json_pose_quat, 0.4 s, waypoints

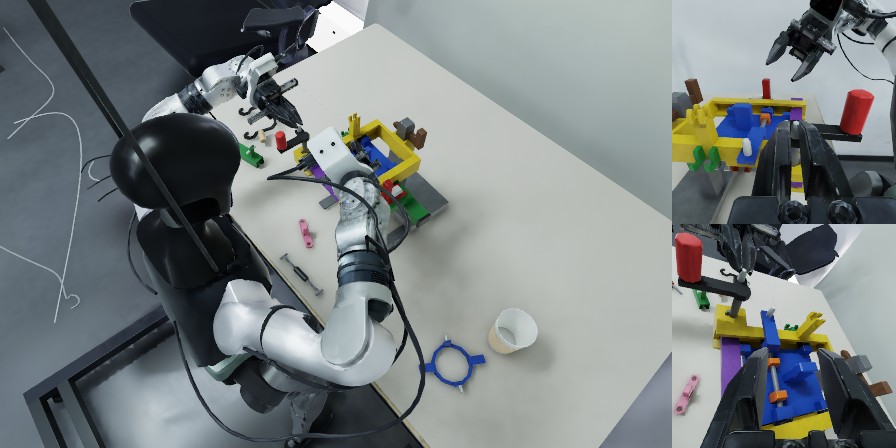R 278 -11 292, 49 80 -35, 83 -29 48, 33. L 267 110 279, 1 -100 -2, -100 -1 -2, 6. Camera -35 -357 824, 34 40 -85, 76 -65 0
{"right": {"position": [0.278, -0.011, 0.292], "rotation": [0.136, -0.584, -0.578, -0.554], "gripper": 0.033}, "left": {"position": [0.267, 0.110, 0.279], "rotation": [0.486, 0.503, -0.507, 0.504], "gripper": 0.006}}

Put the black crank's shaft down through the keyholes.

{"right": {"gripper": 0.032}, "left": {"position": [0.268, 0.112, 0.274], "rotation": [0.491, 0.510, -0.493, 0.506], "gripper": 0.000}}
